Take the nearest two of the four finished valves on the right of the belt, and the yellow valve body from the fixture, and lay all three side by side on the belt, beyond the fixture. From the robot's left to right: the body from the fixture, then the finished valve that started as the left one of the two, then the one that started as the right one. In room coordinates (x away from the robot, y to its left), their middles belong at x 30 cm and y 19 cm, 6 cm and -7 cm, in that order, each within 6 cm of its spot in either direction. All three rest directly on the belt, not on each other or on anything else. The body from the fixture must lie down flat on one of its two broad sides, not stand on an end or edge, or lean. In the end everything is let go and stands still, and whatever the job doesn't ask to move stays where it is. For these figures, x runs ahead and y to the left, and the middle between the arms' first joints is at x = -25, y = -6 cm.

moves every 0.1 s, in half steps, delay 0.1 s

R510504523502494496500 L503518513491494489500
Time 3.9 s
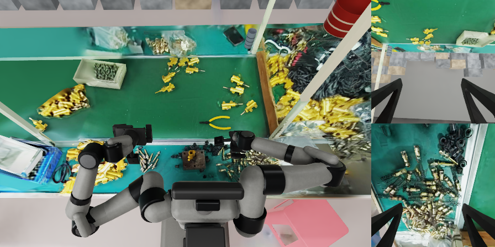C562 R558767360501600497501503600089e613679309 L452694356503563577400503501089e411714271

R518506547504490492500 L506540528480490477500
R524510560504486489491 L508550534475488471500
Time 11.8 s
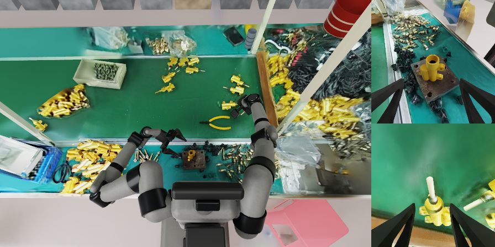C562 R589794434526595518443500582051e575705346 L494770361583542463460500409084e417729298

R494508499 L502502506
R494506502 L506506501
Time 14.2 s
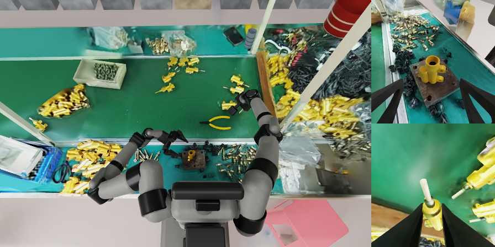C562 R584785433525595516442501582027e576696345 L496772361583541463460500408084e416726300

R505494506
R503492508
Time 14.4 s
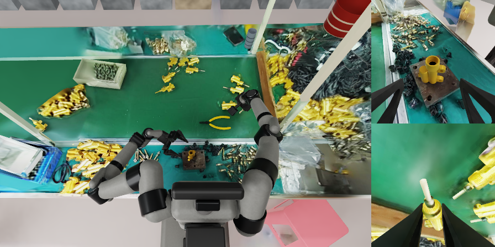C562 R584785433526595516442502582027e576696345 L496772361583541463460500408084e416726300

R502492506
R500496503
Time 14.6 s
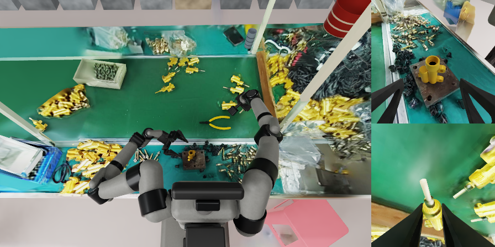C562 R585785433526595516443502582027e576696345 L496772361583541463460500408084e416726300

hold
hold
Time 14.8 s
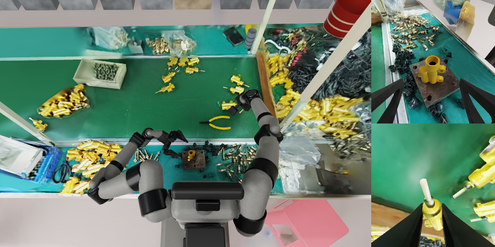C562 R585785433526595517442501582027e576696345 L496772361583541463460500408084e416726300

hold
hold
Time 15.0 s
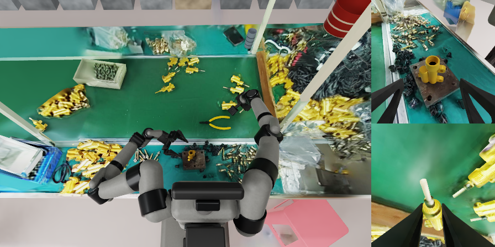C562 R585784434526595517442501582027e577696345 L496772361583541463460500408084e416726300

R470494498501490502490
R442490494500482500490
R424488493500478503490
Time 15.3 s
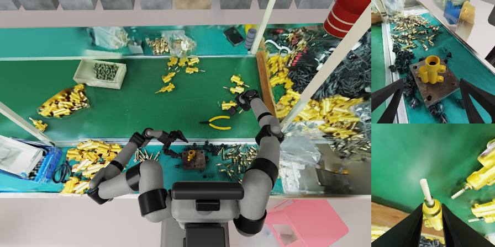C562 R582785433525595517439502579027e578695345 L496772361583541463460500408084e416726300

R426482499501478502490
R429484497503478500490 Le496486511
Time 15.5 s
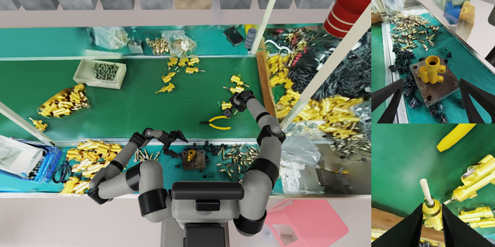C562 R573784432523595519433501574027e578695344 L496772361583541463460500408084e416726300

R434490493502478499490 Le497484512
R428494492501476502490 L496502498
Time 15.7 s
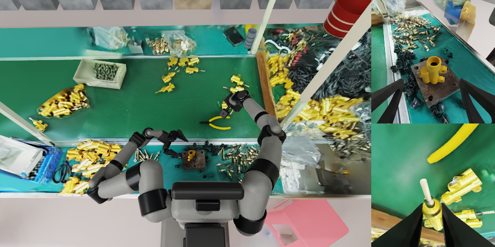C562 R567783431522595521427502568027e578694344 L496771361584541464460501408084e416725301

R427494493501476502490 L498504497
R420494494501474502490 L500504497
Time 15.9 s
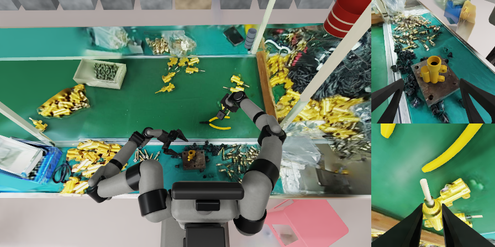C562 R562783430521595522423502564027e578693344 L496771362583542464460501408084e416724301

R415496495501472502490 L500504497
R411496496502472503490 L502502496
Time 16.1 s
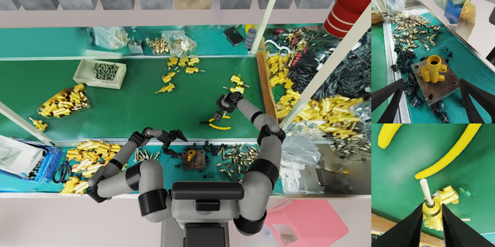C562 R555782429519595524418502557027e577693344 L496771362583542464460500408084e416724301

R412496494501472502490 Le497486510
R414496493501472502490 Le497484512
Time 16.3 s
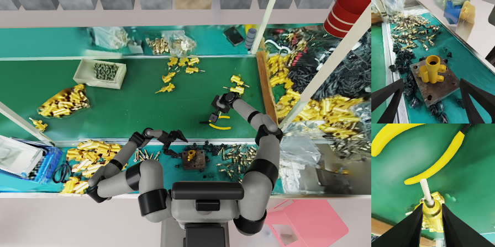C562 R548782429517595525413502550027e575693345 L496772361583541463460500408084e416724301

R412494494501474502490 L498498504
R413496492501474502490 L498498504
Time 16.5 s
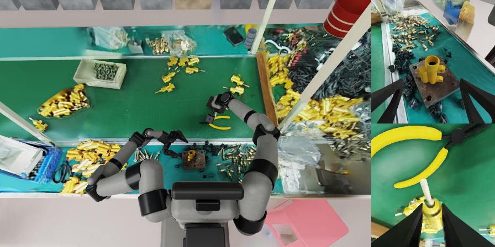C562 R540782428514595527410502543027e573694346 L496772361583541463460500408084e415722302

R413496492501472502490
R415502492501472502490
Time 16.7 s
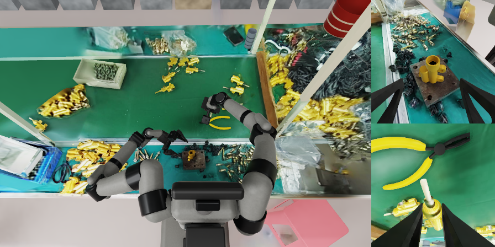C562 R533782427512595528406502535027e570694347 L496772361583541463460500408084e415722302

R418506492501474502490
R428526492500476503490 L520516493497512500500
